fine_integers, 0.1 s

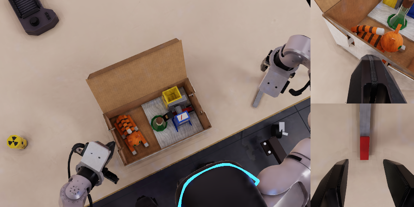R 251 -334 43, -1 0 -100, 79 61 -1, 44. L 243 132 66, 48 -66 -58, -80 -59 1, 0. Camera 123 67 918, 20 -9 -98, -41 -91 0
25057,-33412,4268,-13829,-28147,52,4388,24266,13151,6591,22078,-11047,11318,0

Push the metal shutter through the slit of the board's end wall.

24979,-33416,2870,-13584,-28176,122,4506,24273,13145,6593,22078,-11049,11312,0
